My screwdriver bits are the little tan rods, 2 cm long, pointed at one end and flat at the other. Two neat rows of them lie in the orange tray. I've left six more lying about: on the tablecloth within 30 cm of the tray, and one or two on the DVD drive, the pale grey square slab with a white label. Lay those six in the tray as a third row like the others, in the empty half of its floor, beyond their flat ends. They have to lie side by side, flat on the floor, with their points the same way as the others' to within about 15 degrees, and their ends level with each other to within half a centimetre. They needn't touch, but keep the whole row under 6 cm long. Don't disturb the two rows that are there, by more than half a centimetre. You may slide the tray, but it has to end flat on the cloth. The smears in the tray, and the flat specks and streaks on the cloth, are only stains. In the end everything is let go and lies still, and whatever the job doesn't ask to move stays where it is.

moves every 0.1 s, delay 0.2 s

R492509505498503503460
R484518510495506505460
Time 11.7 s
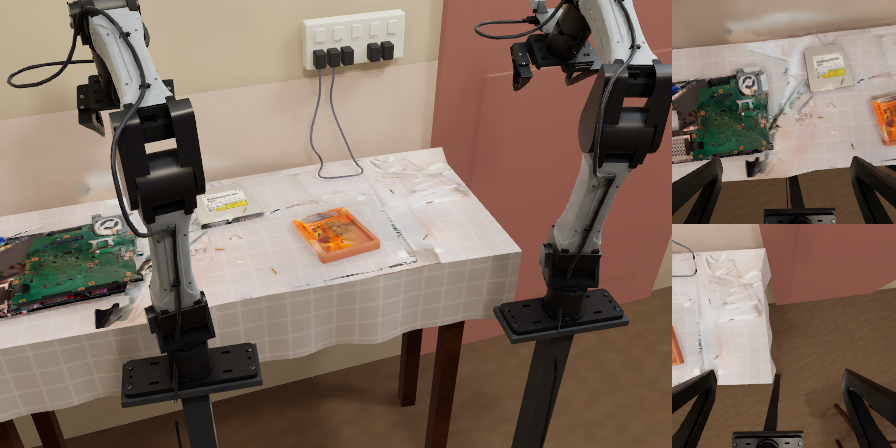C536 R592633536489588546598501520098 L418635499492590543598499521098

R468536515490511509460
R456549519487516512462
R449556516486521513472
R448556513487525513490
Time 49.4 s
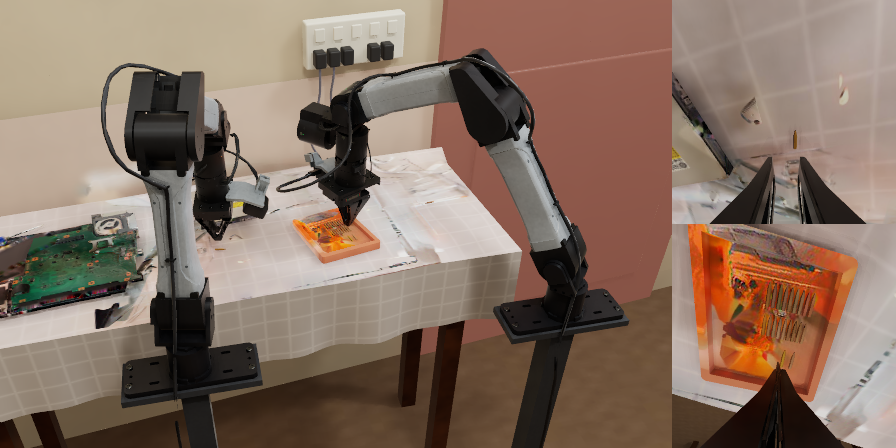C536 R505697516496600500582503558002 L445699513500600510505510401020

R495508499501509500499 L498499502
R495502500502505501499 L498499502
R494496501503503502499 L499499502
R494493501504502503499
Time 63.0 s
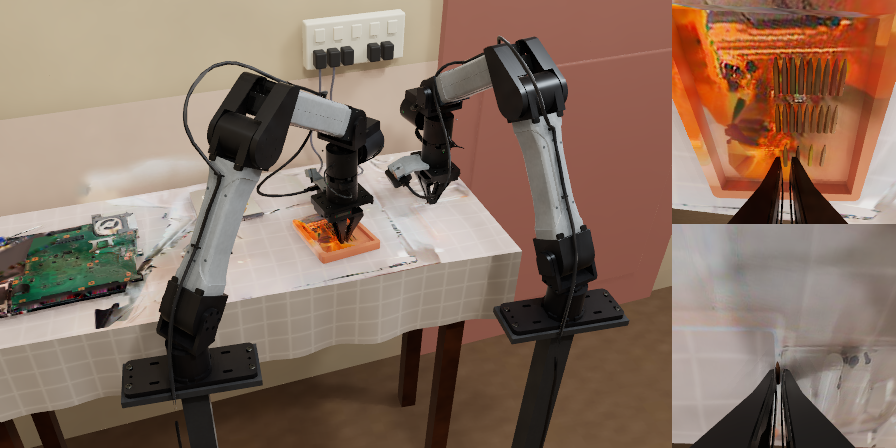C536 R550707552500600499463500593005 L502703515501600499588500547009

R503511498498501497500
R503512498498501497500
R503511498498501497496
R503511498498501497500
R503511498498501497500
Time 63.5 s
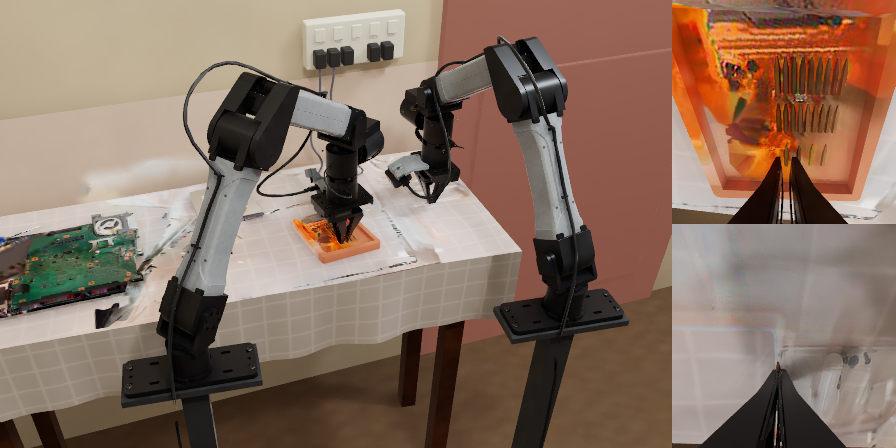C536 R550707552500600499463501593002 L502703514500600499588500547009

R503512498498501497500
R503511498498501497500
R503511498498501497499 L503484503504500497500
R503511498498501497499 L505469506507500495500
R503511498498501497499 L499461512510503494500
R503512498498501497499 L493454519512505493500
R500483504505501501499 L474456532512513495512
R496455511513501505499 L456463543511519498512
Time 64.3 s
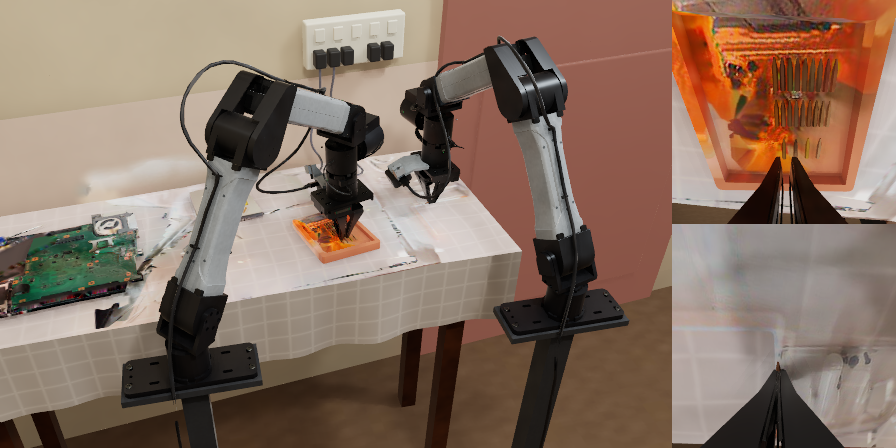C536 R550707552500600499463501593002 L502698516503600503589496545009

R490446509515506507499 L439475547509524501507
R483441508515510508499 L433483543507529504500
R467455496509522508499 L434488536505532505500
R452472485503532509499 L436491532505533506500
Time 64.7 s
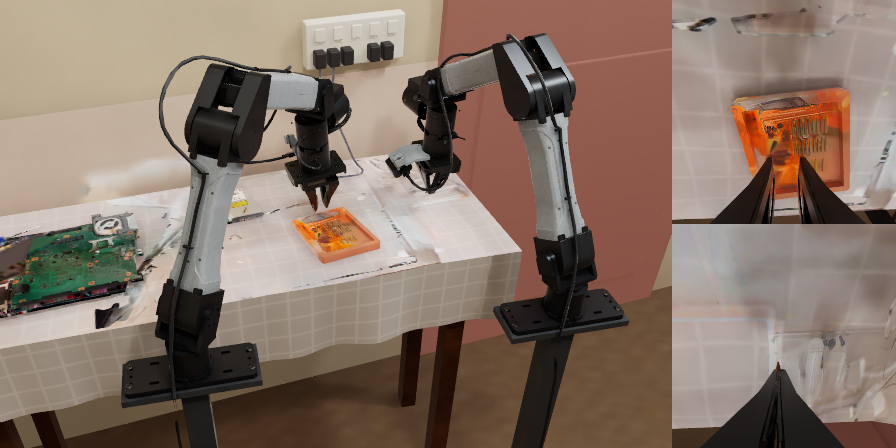C536 R548695554494599510468489594002 L485691530505599510595492531020

R443483475498540509499 L441499525502532506500
R442486472496545509499 L445507519500529506500
R446489470494549509499 L456513513498526505500
R448494468493551508499 L464514509497522504500
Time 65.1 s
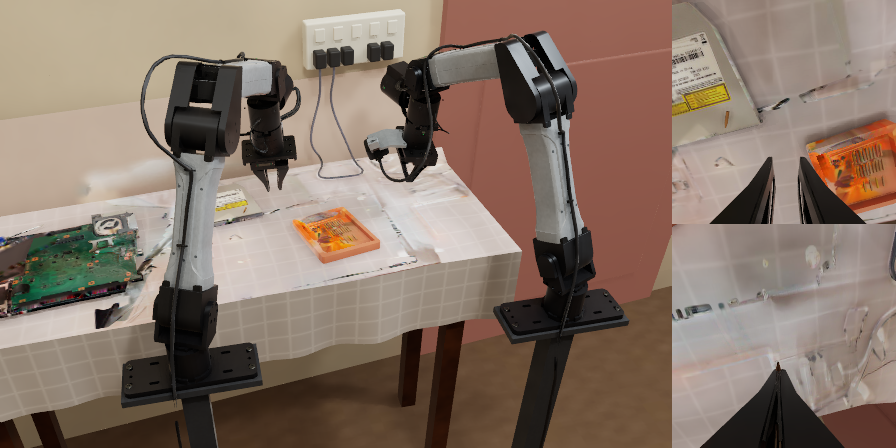C536 R532690546490599512496488599002 L464689539502599512600497506021

R450499463491552507499 L476514506497517503500
R451499461491552506499 L484513505497513501500
R453498459491552506499 L493509503499509500500
R455497458492551506499 L497505503500506499500
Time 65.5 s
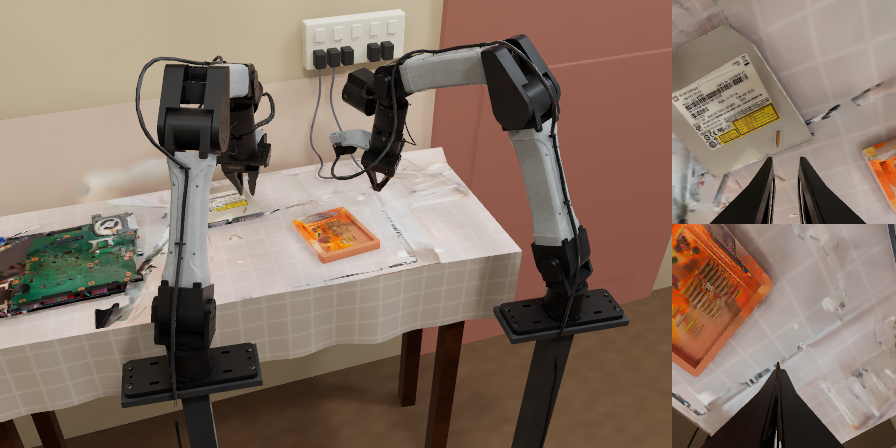C536 R516689534489599509539496592002 L454694541500600507599501490021

R462504460492548503499 L500501503501503499500
R467512462492544500499 L500500503
R477521472493536497499 L500500503
R485526479494529495499 L500500503
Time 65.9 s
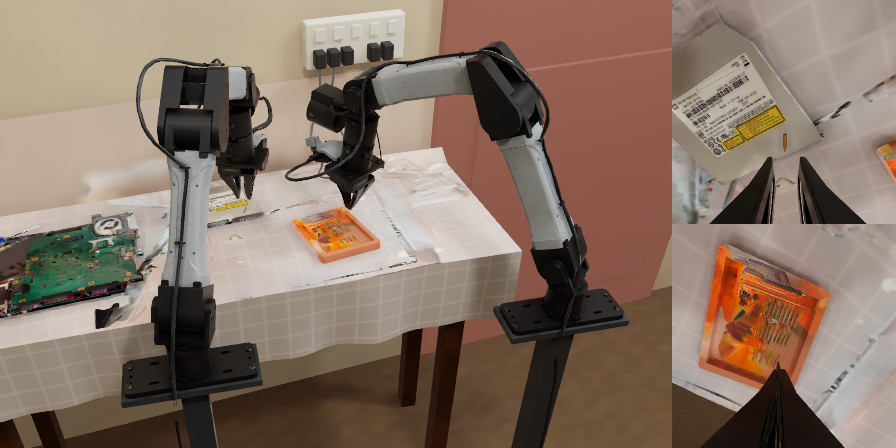C536 R503691519489599506574504568002 L453695541500600506599501486021

R492523488496520495499 L500501503
R494517495498513496499 L500500503
R494507499499507498499 L500500503
R494501500501504500499 L500500503
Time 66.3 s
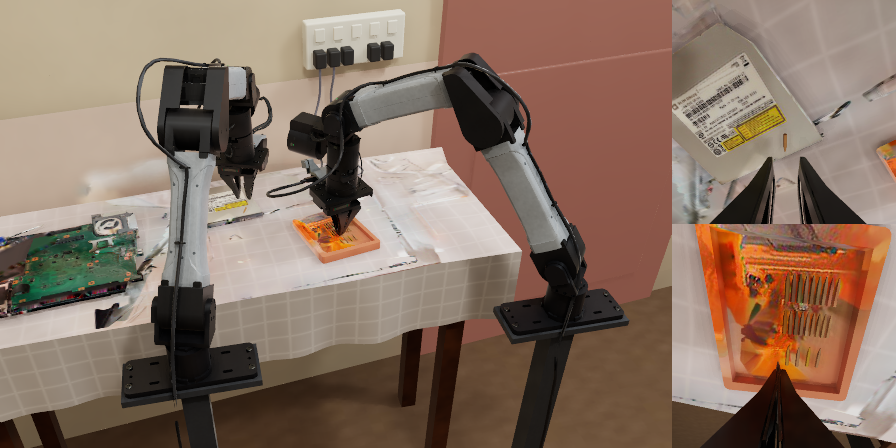C536 R502700513497600500587503549002 L453695541500600506599501485021

R494498501 L500501503
R494497501 L500500503
R494497501 L500500503
R495497501 L500500503
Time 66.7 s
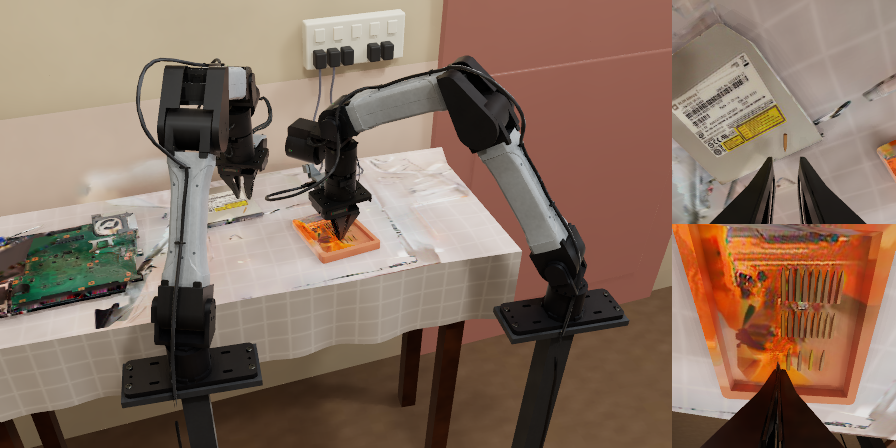C536 R501701513498600499588502547002 L453695541500600506599501485021

R494497501 L500500503
R494497501 L500500503
R494497500 L500500503
R494497501 L500500503
R495497501 L501500502
R494497501 L501501502
R494497501 L501501502
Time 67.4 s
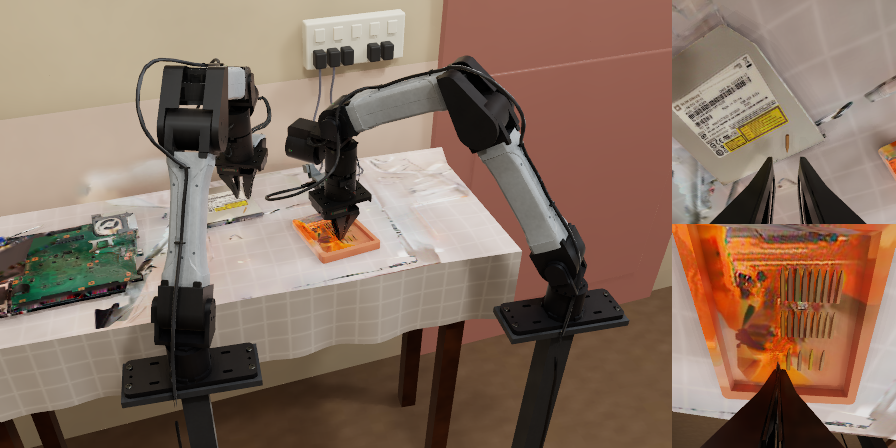C536 R501701513498600499589502546002 L453695541500600507599501485021

R495497501
R495497501
R494497500
R494497501
R494497501
R494497501
R495497501
R495497501
R495498500
R495498501
R495498501
R496498501
R496498501
R497504500501500499499 L499508495496501501500
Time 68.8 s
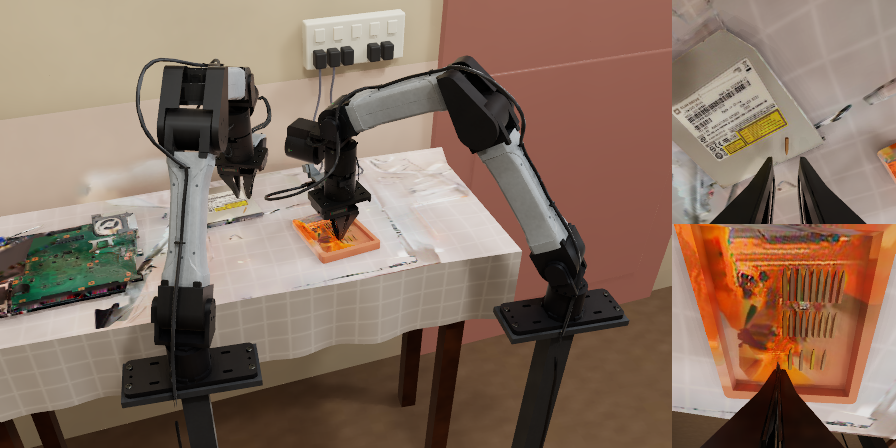C536 R501701512497600500589503546002 L453695541500600507599501485021

R499508500500500497499 L499515492494501501500
R499511500500500496499 L498519489492501501500
R499509500500500497499 L498518489492501501500
R499504500 L498514490493500501500
L499512490494500501500
R498499500 L499509491495500501500
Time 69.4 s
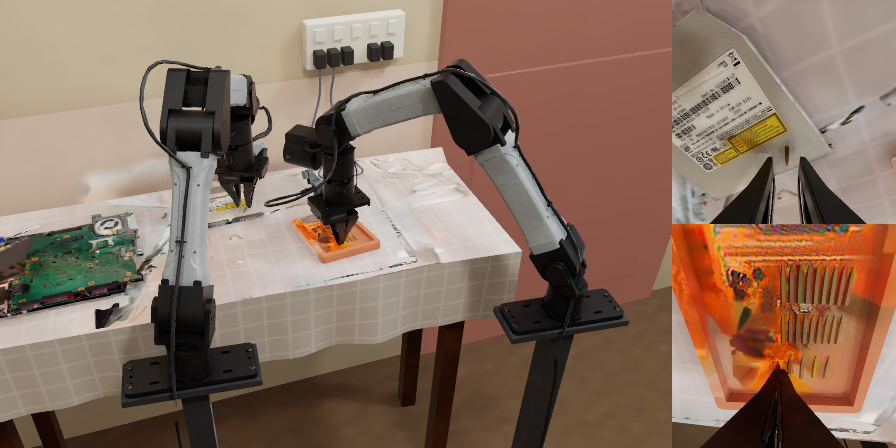C536 R501704512500600498589501546002 L453701540500600501599500484021

R498499500 L499509492495500501500
R498499500 L499509492495500501500
R498499501 L499511491495500501500
L499512491494500501500
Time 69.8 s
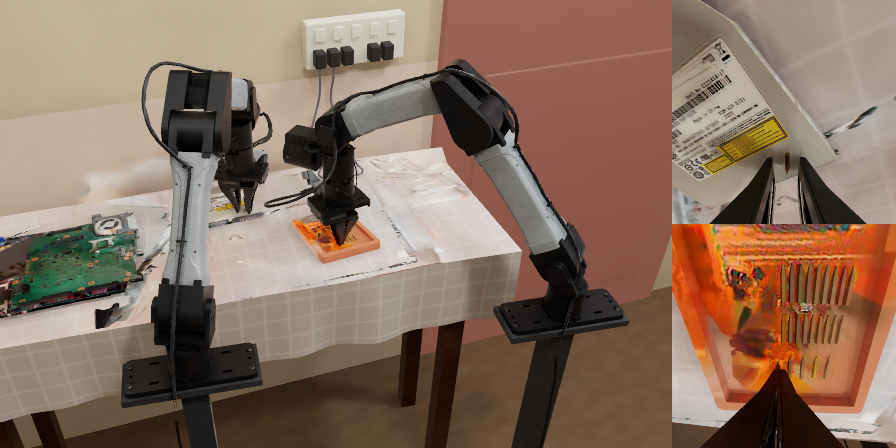C536 R501704512500600498589501546002 L453703540500600499599500484021

L499512491494500501500
R501501502 L499512491494500501500
R501501501 L499512491495500501500
R501501501 L499512491495500501500
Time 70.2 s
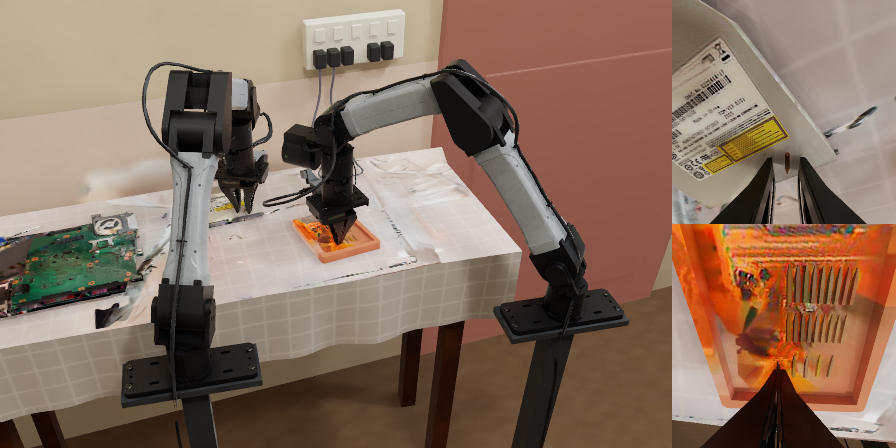C536 R501703512500600499589501546002 L453703540500600498599500484021

L499512491495500501500
L499512491495500501500
L499512491495500501500
L499512491495500501500
R500500500500500500514 L499511491495500501491
R500500500500500500508 L499511491495500501491
R500499500500500500505 L500511491495500501489
